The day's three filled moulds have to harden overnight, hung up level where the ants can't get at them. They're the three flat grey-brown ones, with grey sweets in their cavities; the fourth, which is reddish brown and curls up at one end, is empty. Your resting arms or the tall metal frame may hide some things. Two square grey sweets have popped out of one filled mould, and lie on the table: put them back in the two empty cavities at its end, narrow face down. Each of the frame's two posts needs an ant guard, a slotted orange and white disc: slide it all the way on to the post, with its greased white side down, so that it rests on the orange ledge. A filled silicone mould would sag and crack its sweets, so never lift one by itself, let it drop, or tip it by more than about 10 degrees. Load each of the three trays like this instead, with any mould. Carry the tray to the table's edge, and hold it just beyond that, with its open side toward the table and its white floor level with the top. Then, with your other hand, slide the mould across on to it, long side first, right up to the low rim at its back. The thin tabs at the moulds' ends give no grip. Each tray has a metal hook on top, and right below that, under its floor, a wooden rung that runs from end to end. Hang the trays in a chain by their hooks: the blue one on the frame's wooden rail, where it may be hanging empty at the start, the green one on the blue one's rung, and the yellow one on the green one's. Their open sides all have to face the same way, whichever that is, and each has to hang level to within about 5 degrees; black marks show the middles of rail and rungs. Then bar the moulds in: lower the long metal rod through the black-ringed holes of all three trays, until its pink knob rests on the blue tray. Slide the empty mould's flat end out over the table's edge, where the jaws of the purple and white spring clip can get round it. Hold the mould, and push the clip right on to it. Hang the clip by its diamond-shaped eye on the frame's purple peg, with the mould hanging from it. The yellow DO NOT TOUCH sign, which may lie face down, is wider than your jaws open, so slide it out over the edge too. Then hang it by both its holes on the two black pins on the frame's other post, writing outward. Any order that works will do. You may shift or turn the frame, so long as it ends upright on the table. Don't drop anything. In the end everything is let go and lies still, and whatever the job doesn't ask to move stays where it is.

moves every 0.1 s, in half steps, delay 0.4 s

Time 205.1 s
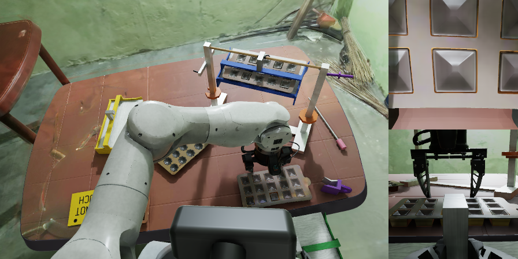C555 R539701286485503599599500515014e558631182 L529710349499600499401499488082e461611326

L501498492500498500500
L501498496
L499498496
L501498494
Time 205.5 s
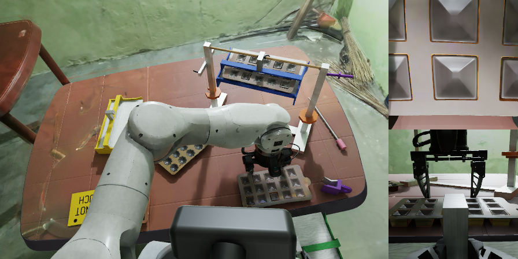C555 R539701286485503599599500515014e558631182 L529711348499600499401499488082e461612326

L501498494500498498500
L501498494
L501498492
L501500492
